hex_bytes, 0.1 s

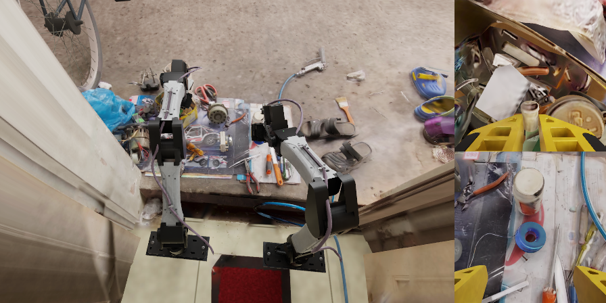R 159 776 537, -3 76 65, 100 0 5, 63. L -191 838 715, -14 92 37, 95 24 -22, 10. Camera 924, 1 87 50, 100 -2 0

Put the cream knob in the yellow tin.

800800800800800800516800800800800800800FFF
